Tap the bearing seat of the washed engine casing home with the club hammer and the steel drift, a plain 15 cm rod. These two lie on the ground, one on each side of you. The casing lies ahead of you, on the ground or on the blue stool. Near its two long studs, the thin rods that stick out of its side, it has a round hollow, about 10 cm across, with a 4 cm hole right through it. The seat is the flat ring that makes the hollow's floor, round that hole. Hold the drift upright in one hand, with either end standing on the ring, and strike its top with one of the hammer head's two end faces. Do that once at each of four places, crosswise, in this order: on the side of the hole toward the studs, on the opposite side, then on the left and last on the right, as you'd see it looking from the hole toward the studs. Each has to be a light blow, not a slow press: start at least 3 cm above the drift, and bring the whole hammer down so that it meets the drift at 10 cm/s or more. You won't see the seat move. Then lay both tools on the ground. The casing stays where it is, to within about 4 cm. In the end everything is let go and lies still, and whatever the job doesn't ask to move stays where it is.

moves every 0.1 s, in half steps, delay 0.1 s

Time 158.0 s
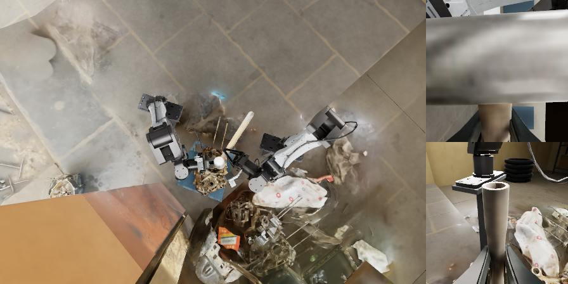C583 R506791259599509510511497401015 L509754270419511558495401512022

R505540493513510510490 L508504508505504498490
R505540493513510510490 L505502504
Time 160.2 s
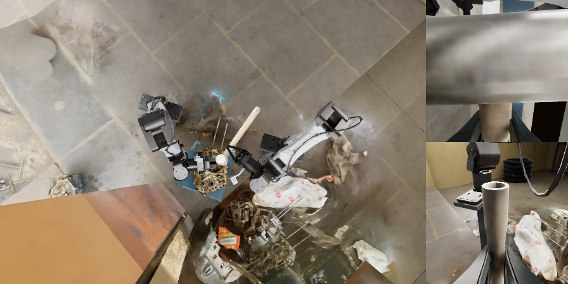C583 R507779258599510509509500400015 L512747272422510562489401503022

R502482496 L490464489486496512490
R502482496 L490464489486496512490
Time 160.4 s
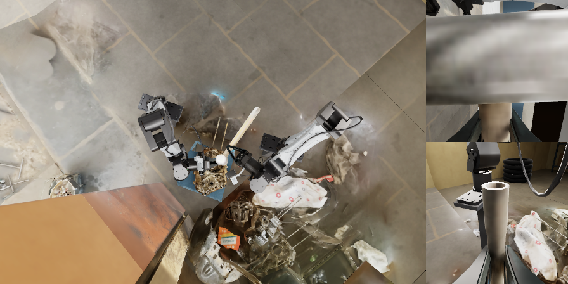C583 R507779258599510509509500400015 L512747272422511562489401503022

R502482496 L490464489489498510490
R501486498 L490464489489498510490
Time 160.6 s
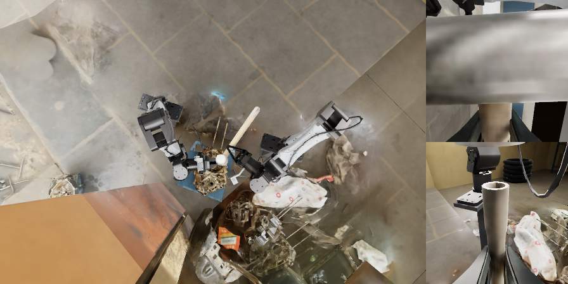C583 R507778258599510509509499400015 L512747272422511561489401504022

R501494498 L491468492489498510490
L494478493492498508490
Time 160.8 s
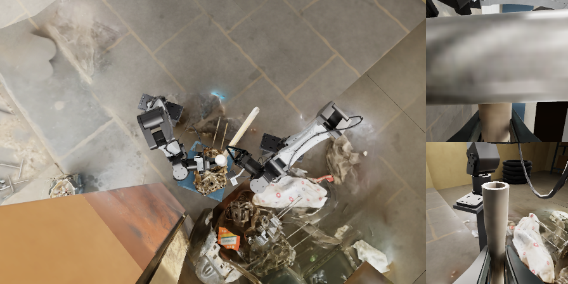C583 R507777258599510509509498400015 L511745272421510561491401505022

L497492497
hold
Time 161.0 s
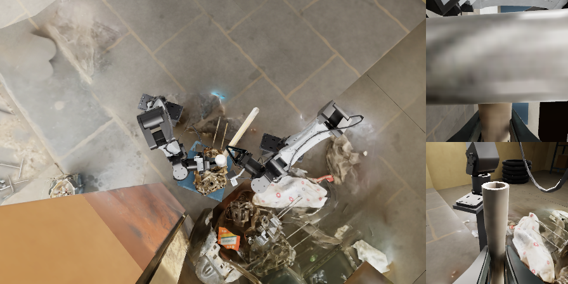C583 R507777258599510509509499400015 L511742271421510561495401509022

hold
hold
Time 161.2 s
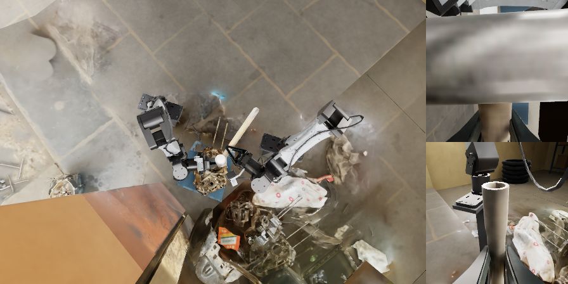C583 R507777258599510508509499400015 L511742271421510561495401509022

R488488497504504502490 L500504515496504498490
R475476493508508501490 L501506533494510499490
